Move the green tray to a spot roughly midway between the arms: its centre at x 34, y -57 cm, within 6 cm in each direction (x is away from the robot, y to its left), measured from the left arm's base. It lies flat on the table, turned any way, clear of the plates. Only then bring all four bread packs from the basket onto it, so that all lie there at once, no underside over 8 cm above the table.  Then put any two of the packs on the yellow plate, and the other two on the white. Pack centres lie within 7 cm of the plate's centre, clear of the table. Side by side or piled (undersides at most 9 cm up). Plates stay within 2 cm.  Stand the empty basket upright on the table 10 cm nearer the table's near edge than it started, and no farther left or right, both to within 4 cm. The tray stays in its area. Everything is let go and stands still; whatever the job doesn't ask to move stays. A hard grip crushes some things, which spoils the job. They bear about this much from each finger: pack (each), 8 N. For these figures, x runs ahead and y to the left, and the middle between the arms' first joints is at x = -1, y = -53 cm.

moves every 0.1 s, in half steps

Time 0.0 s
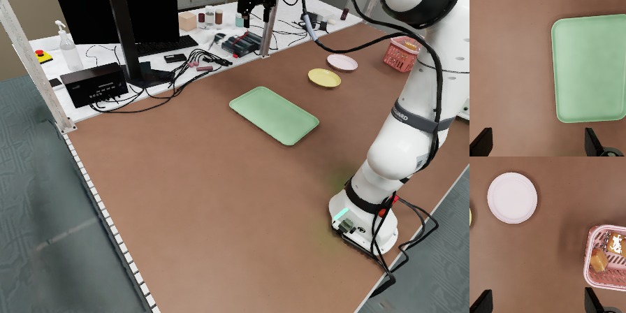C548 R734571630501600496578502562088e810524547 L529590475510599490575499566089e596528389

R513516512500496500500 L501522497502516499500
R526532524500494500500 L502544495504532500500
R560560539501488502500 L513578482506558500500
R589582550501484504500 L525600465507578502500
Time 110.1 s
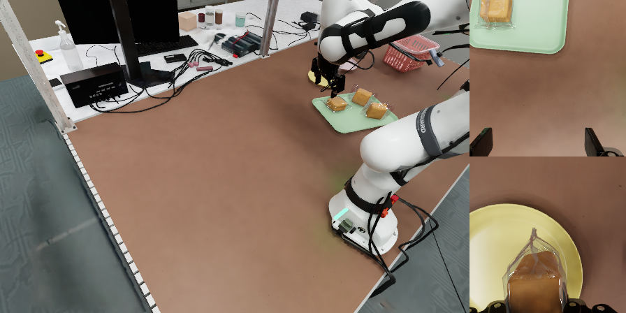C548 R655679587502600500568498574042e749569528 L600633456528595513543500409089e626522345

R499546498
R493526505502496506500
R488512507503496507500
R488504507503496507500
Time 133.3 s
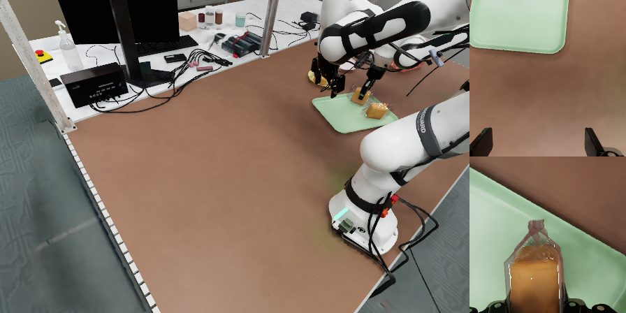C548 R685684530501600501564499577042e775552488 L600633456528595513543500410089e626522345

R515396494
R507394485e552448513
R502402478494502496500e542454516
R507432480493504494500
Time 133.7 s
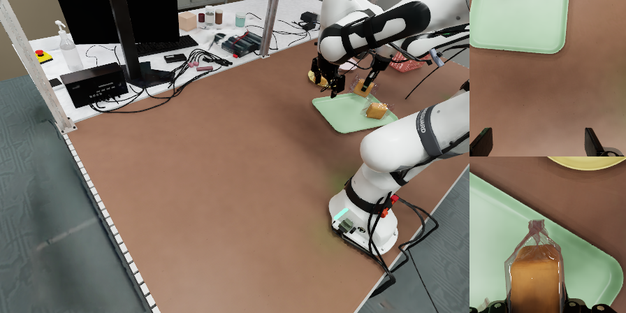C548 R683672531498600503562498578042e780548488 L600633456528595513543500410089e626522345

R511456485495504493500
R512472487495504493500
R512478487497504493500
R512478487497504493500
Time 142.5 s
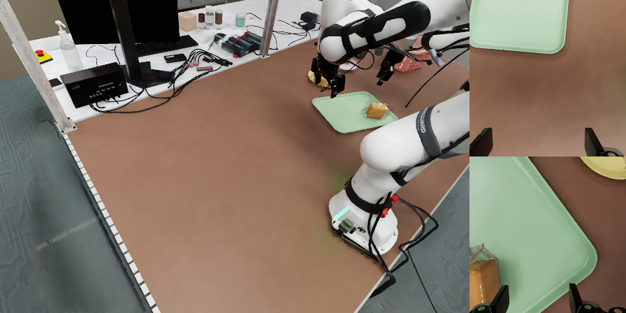C548 R693658524501600509527491596062e794543483 L600633456528595513543500410089e626522345

R512482346504488492500
R506494368504490492500
R498506392505492492500
R503524439505498492500
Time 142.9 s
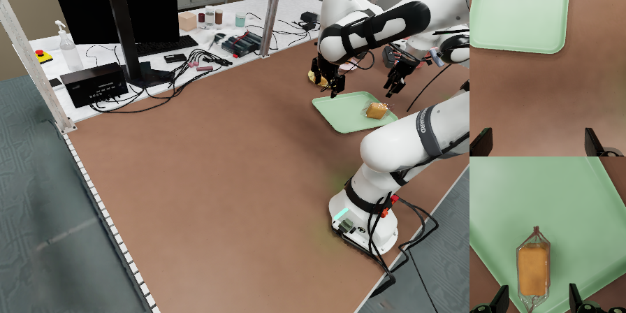C548 R693659502500600509519491598062e800544479 L600633456528595513543500410089e626522345

R510538475505502492500
R511530500505504492500
R505518509504506494500
R499506509503506497500
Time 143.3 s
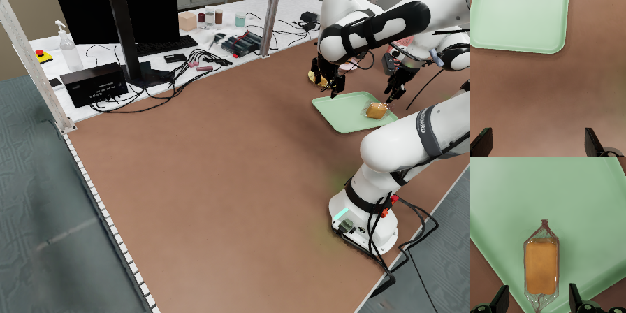C548 R695663500503599511518488598062e800546477 L600633456528595513543500410089e626522345

R498500505501506497500
R498500501501506497500
R498500501501506497500
hold
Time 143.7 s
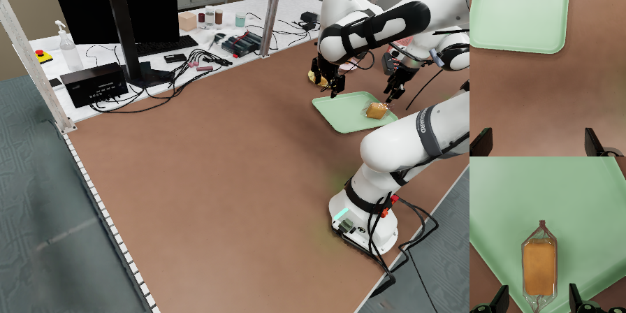C548 R695663501503599512519488597062e799546477 L600633456528595513543500410089e626522345

hold
hold
hold
hold
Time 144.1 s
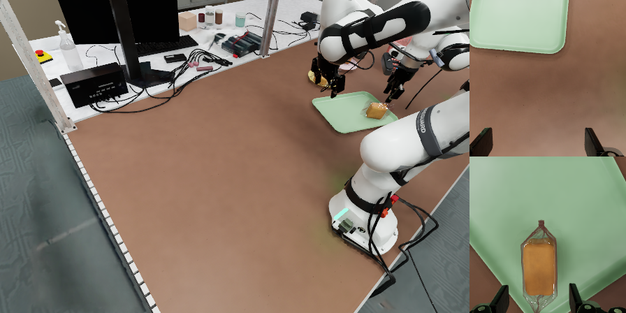C548 R695663501504599512521488597062e799547477 L600633456528595513543500410089e626522345

hold
hold
hold
hold
R490524502
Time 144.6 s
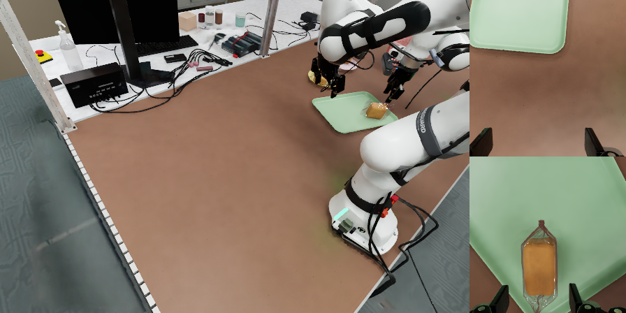C548 R695663501504599512521487597062e799547476 L600633456528595513543500410089e626522345

R481550501502502499500
R481570505
R482580513
R483578517506500504500
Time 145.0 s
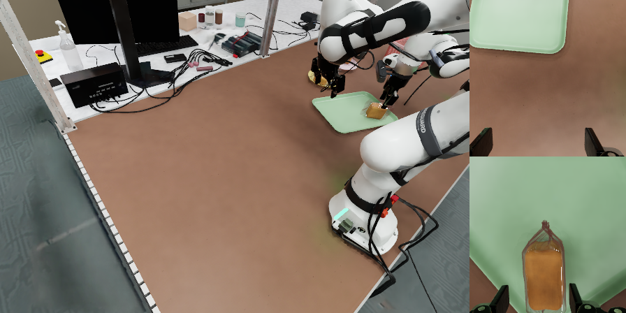C548 R694673500507599511523488596062e793551475 L600633456528595513543500410089e626522345

R486574518506498504500
R487564516504494505500
R486556514503494507500
R492536512503494507500
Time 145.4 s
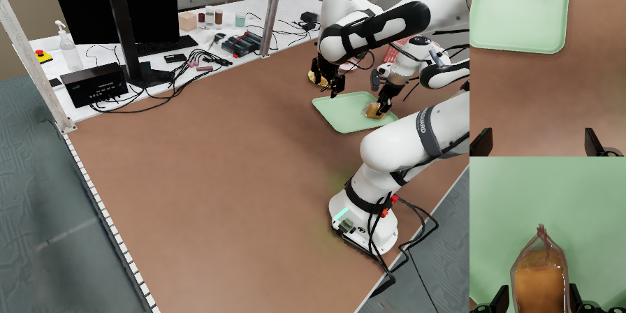C548 R694683502508599512524486596062e789557472 L600633456528595513543500410089e626522345

R500516511503494507500
R499502509500492506480
R496496506500492506480
R496494506500494506483
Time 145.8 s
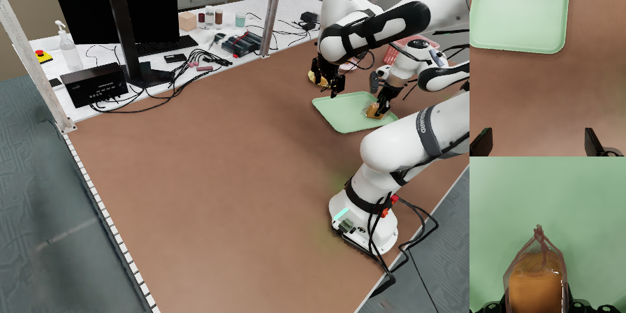C548 R695685502508599513524485596045e789558472 L600633456528595513543500410089e626522345

R496494506500494506493
R498494505500494506500
R498494505500494506500
R500496504500494506500
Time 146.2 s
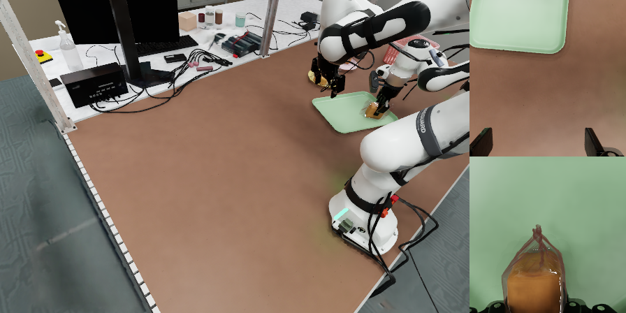C548 R694685503506599514523485596042e789558472 L600633456528595513543500410089e626522345

R505496502
R507496497
R509494496
R507494497
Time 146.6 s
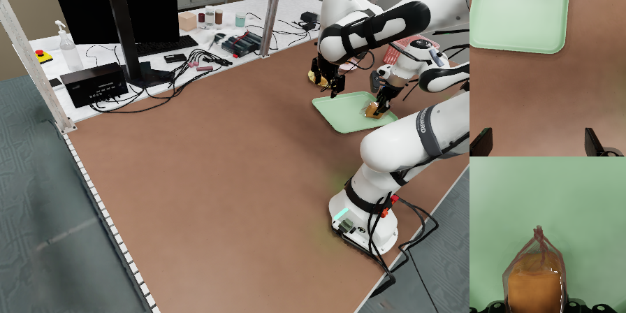C548 R694685503504599514522485596042e790558471 L600633456528595513543500410089e626522345

R512474498
R514452497
R510424492
R508402486
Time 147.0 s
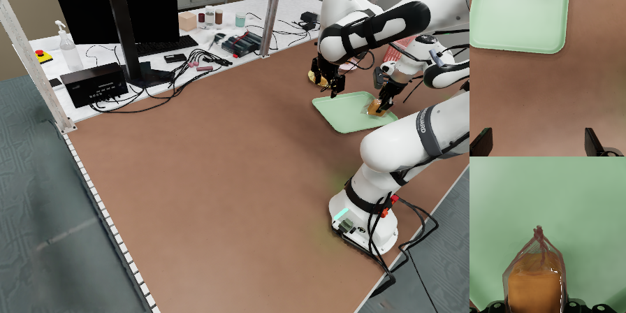C548 R694679503502599514521486597042e793554472 L600633456528595513543500410089e626522345

R501406485
R494418485500504494500
R495448491500506494500
R496470495502506493500
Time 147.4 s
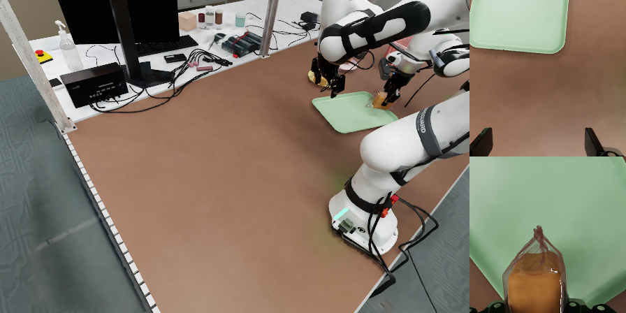C548 R694669501502599511520489597042e797549475 L600633456528595513543500410089e626522345

R497484499504504494500
R497488499506504493500
R496490500506504493500
R496490500506504493500
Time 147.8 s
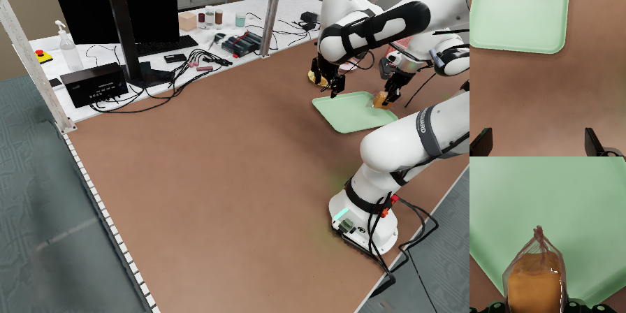C548 R695668501503599511521488597042e797548476 L600633456528595513543500410089e626522345

R493490498505504496500
R492492501
R493498505
R495500508
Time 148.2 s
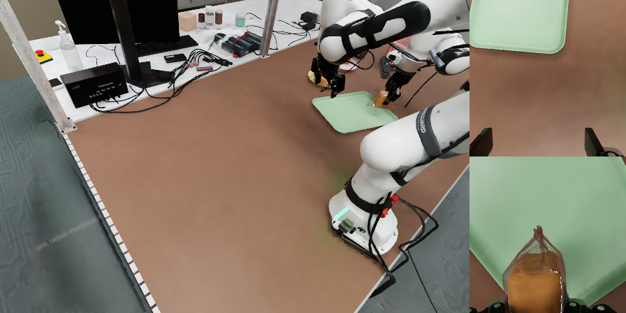C548 R694667500505599512522487597042e797548476 L600633456528595513543500410089e626522345

R496504508
R498504505
R499504503
hold
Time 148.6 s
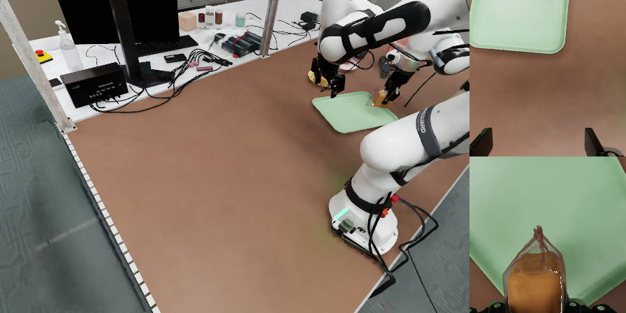C548 R694667501505599513522486596042e796549475 L600633456528595513543500410089e626522345

hold
hold
R500500496
R502500495
R502500495
R502500495
R503500497
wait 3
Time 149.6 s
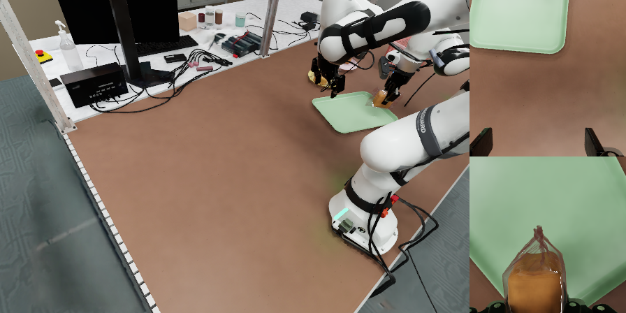C548 R693667501505599514522485596042e796549475 L600633456528595513543500410089e626522345

hold
R499502526498498501500
R496504551496496501500
R491508602494492502500
R485512642493488505500
R481514672491486505500
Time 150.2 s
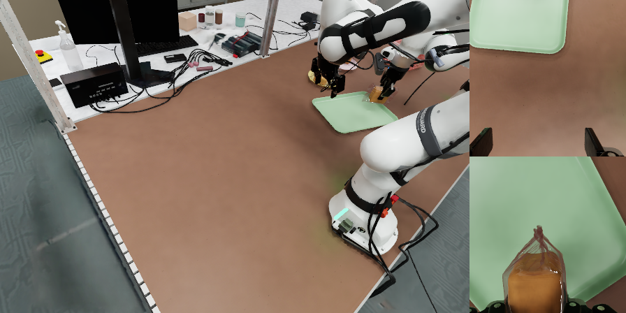C548 R693668515505599514519485597042e792549478 L600633456528595513543500410089e626522345

R480514681490484508500
R479514677488482509500
R479514670488482509500
R477514665488482509500
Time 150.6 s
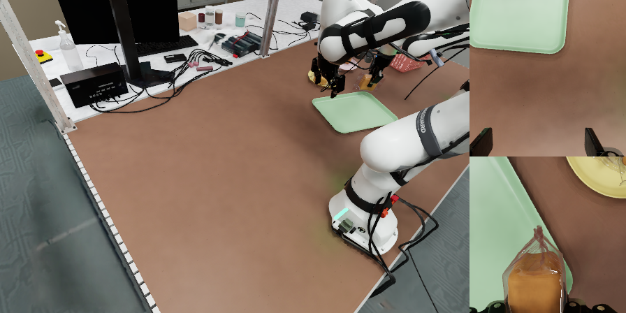C548 R691671544504599512513488598042e780549487 L600633456528595513543500410089e626522345

R474514664488480509500
R468512664489480511500
R463510668490480512500
R460508671490480512500
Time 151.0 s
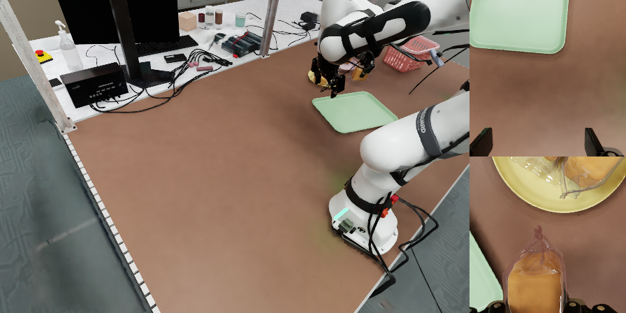C548 R691673568503600508506492599042e770549498 L600633456528595513543500410089e626522345

R457508674492480512500
R455510677492478512500
R458514678493478509500
R460520677492476507500e430564616
